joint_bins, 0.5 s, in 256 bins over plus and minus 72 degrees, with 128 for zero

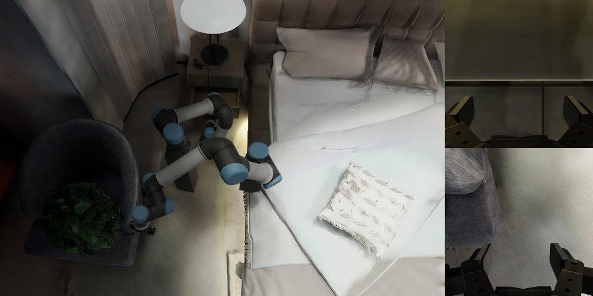R joints -52 -55 80 -125 -90 130, -563 248 666, -10 13 -99, -3 -99 -13, 55. L joints -222 20 89 -260 -45 -202, 561 170 200, 93 13 -34, -14 99 0, 85. Camera -804 -236 2303, 45 11 -89, 23 -97 0

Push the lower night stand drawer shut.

128 128 128 128 128 128 165 130 133 118 132 126 130 255
